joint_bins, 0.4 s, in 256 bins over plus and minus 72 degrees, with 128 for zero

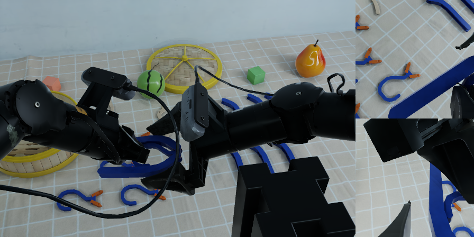R joints 40 88 -56 83 34 -103, 249 55 210, 19 87 -45, 98 -19 3, 96. L joints -27 73 -59 -26 47 25, 266 86 210, 34 -53 -78, -68 -71 18, 6. Camera -111 76 647, 70 -11 -71, -16 -99 0

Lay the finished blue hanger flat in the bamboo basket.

117 115 132 112 140 143 140 127 128 128 128 128 128 0
